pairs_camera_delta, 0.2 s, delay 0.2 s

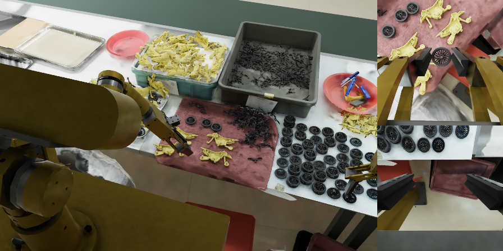R 469 194 862, 1 67 74, 95 23 -22, 91. L -10 68 1061, 47 46 75, 37 67 -65, 38. Camera 881, 0 -69 -73

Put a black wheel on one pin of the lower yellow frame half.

R: position x=+0 y=+0 z=+0 rotation rx=-0.1 ry=+0.0 rz=+0.0 | L: position x=-5 y=+7 z=+11 rotation rx=+0.1 ry=+0.0 rz=-0.1 grip=-6
